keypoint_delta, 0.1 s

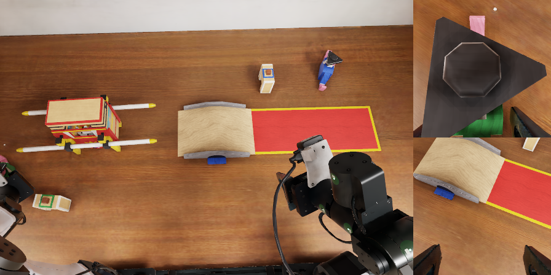R 183 586 154, -28 74 61, 91 1 41, 65. L -513 766 174, -42 72 55, 79 -1 61, 49. Camera 793, 0 93 36, 100 0 0

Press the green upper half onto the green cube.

R500500500496500498504500502 L494492509500495508493495502
